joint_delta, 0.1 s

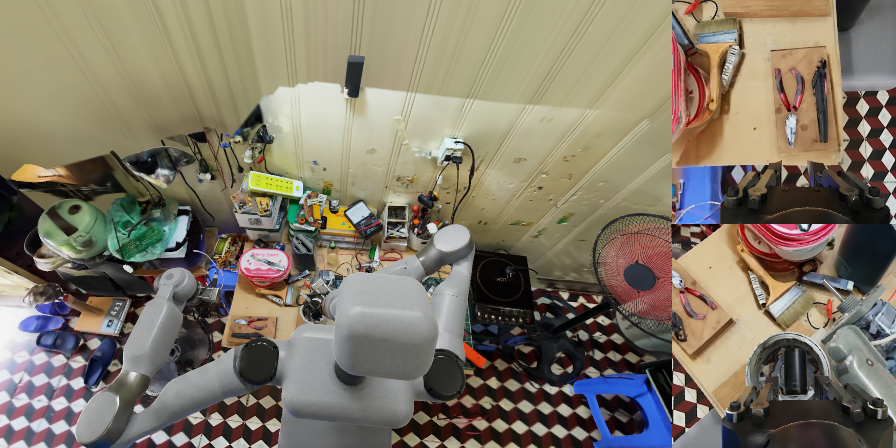R joints -151 -78 99 128 141 -14 64, 229 115 155, 17 29 -94, 77 -64 -6, 34. L joints 141 -28 -97 -119 1 -1 79, 187 448 153, -1 -17 -99, -100 3 0, 26. Camera -97 41 1416, 47 2 -88, 9 -100 2

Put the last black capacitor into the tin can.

R553538546516538429476501 L500500500500500500500501
